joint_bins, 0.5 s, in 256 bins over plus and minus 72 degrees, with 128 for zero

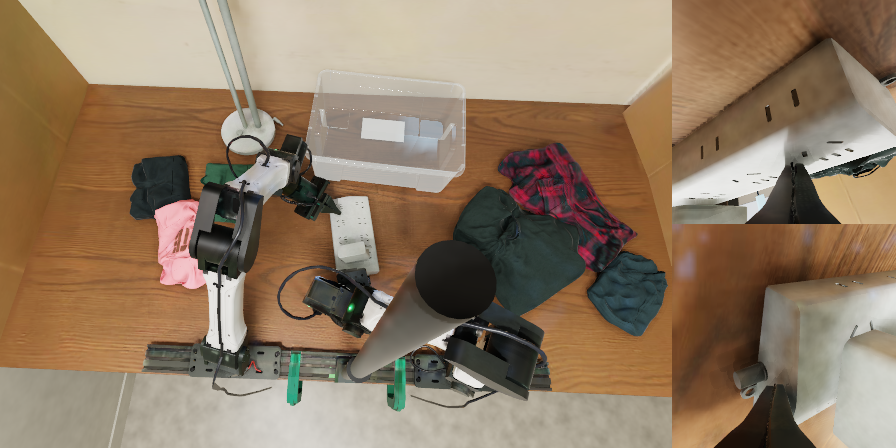R joints 68 95 46 -29 36 -39, 203 -16 37, 60 -8 -80, 78 25 57, 0. L joints -14 124 84 -47 47 -69, 365 41 46, -14 -72 -68, 85 -44 30, 0. Camera -15 31 935, 36 1 -93, 5 -100 1

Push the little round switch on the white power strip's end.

136 123 127 116 126 137 0 128 128 128 128 128 128 0
